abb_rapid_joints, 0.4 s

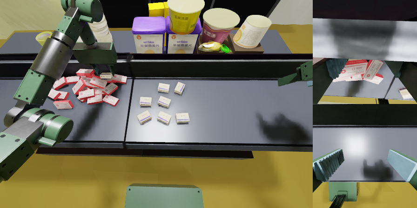R joints 165 -59 -110 -91 49 132 25, 624 -407 191, 37 0 -93, 0 -100 0, 86. L joints -157 -97 111 -41 -16 108 -22, 776 300 59, 0 3 -100, 4 -100 -3, 65. Torso joints 572. Base. Head 14 41. Camera 365 34 520, 46 3 -89, 2 -100 -2
T_ROB_R: MoveAbsJ [165.3,-58.7,-109.9,-91.5,49.3,131.7,24.6], vmax, fine, tool0;
T_ROB_R: g_MoveTo 85.8;
T_ROB_L: MoveAbsJ [-157.1,-96.9,111.1,-41.3,-15.7,107.6,-21.7], vmax, fine, tool0;
T_ROB_L: g_MoveTo 65.3;
Set_torso [572.1];
Set_base [0.0,0.0,0.0];
Set_head [14.1,40.9];

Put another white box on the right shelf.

T_ROB_L: MoveAbsJ [-156.9,-96.9,111.4,-41.3,-15.3,107.6,-21.7], vmax, fine, tool0;
T_ROB_L: g_MoveTo 52.9;
Set_head [13.9,40.8];
